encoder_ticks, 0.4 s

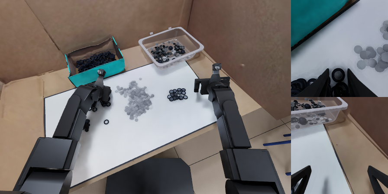R joints -5 8 -1 -86 0 0 34, 604 -279 77, 84 -10 -53, -3 -99 14, 99. L joints 9 -14 -5 78 13 -15 -49, 583 228 16, 58 -18 -79, -30 -95 -1, 32. Torso joints 40. Base. Camera 216 23 590, 50 0 -87, 0 -100 0
1990,2144,2036,1068,2047,2049,2431,99,2155,1893,1990,2939,2193,1872,1490,32,40,0,0,2048

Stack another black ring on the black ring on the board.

1990,2144,2036,1068,2047,2049,2431,99,2154,1894,1992,2936,2192,1874,1493,19,40,0,0,2048
